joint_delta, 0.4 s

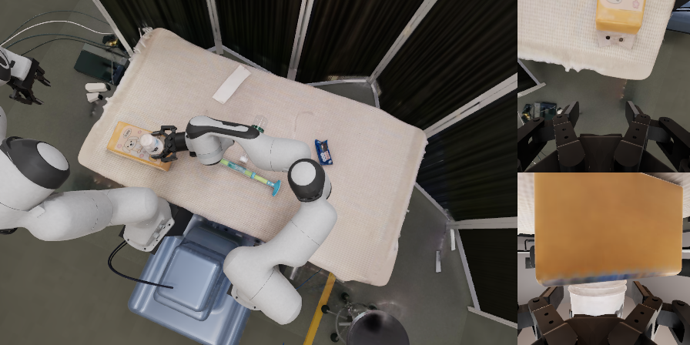R joints -14 80 70 -122 34 162 5, 243 352 110, -50 85 -19, -86 -51 0, 85. L joints 33 -10 30 -126 6 117 91, 218 699 302, 0 0 -100, -97 -24 0, 60. Camera 126 -178 1204, 18 9 -98, 44 -90 0

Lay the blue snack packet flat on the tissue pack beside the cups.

R385419508425498452531500 L500500500500500500500501
